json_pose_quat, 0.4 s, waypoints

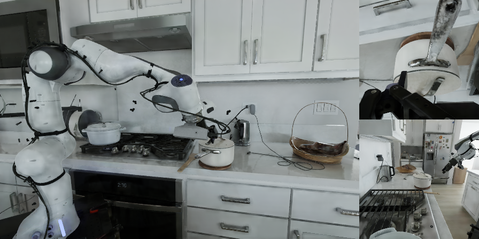R 586 -212 181, 55 32 -77, -52 86 -1, 87. Camera 79 -820 398, 52 84 -14, 85 -53 -1
{"arm": {"position": [0.586, -0.212, 0.181], "rotation": [0.325, -0.253, 0.907, 0.087], "gripper": 0.087}}

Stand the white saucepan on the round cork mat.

{"arm": {"position": [0.578, -0.214, 0.196], "rotation": [0.328, -0.244, 0.908, 0.090]}}
